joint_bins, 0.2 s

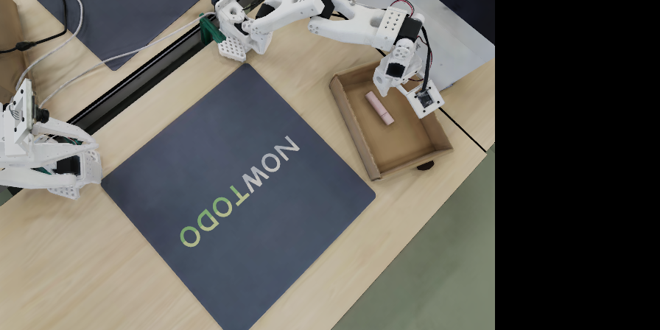R joints -22 41 -52 83 60, 282 122 90, 27 14 -95, -16 -97 -19, 36. Camera 267 -285 617, -11 17 -98, 67 74 6

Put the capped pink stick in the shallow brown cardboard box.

done
